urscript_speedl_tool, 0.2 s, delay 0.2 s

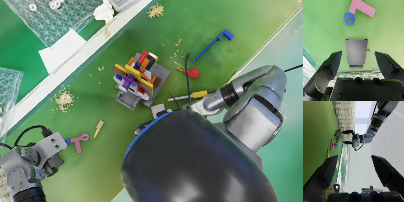R -35 636 35, -93 3 -36, -4 -100 1, 70. L -304 710 -38, 0 100 -4, 61 -3 -79, 70. Camera 765, 0 98 19, 100 0 0

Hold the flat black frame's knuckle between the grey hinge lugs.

speedl(in_tool([0.000, 0.000, 0.000, 0.00, 0.00, 0.00]), a=5) # right
rq_move(38) # right
speedl(in_tool([-0.006, -0.011, 0.050, -0.01, -0.04, -0.05]), a=5) # left
rq_move(35) # left
